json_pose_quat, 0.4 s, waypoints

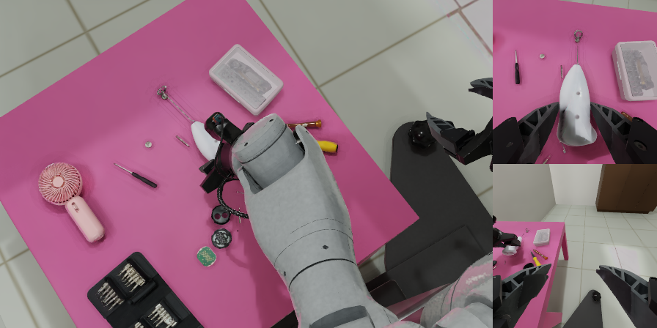R 253 -194 170, 80 14 -58, 15 -99 -3, 79. L 387 122 30, 42 12 -90, 28 -96 0, 47. Camera 81 246 1133, 24 -13 -96, -48 -88 0
{"right": {"position": [0.253, -0.194, 0.170], "rotation": [0.047, -0.886, -0.063, -0.456], "gripper": 0.079}, "left": {"position": [0.387, 0.122, 0.030], "rotation": [0.031, -0.965, -0.137, -0.220], "gripper": 0.047}}

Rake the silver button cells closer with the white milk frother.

{"left": {"position": [0.368, 0.119, 0.030], "rotation": [0.031, -0.967, -0.137, -0.212], "gripper": 0.004}}
